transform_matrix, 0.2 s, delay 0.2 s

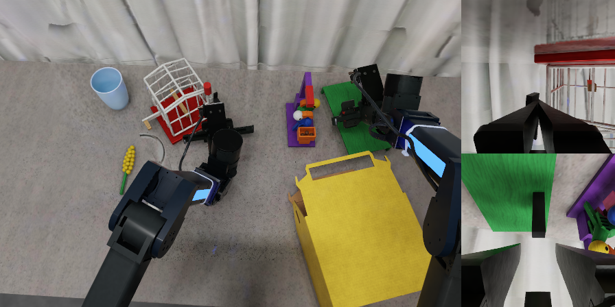R 583 -278 112, 63 16 -76, -25 97 0, 37. L 591 58 66, 95 15 -29, -15 99 -1, 0. Camera 138 -3 873, 39 2 -92, 2 -100 -2
right matrix: -0.736 -0.254 0.628 0.583 -0.196 0.967 0.162 -0.278 -0.648 -0.004 -0.761 0.112; gripper: 0.037
left matrix: -0.282 -0.155 0.947 0.591 -0.053 0.988 0.146 0.058 -0.958 -0.009 -0.287 0.066; gripper: 0.000

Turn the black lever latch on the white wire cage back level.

right gripper: 0.038
left matrix: -0.292 -0.140 0.946 0.607 -0.041 0.990 0.134 0.034 -0.956 0.001 -0.294 0.067
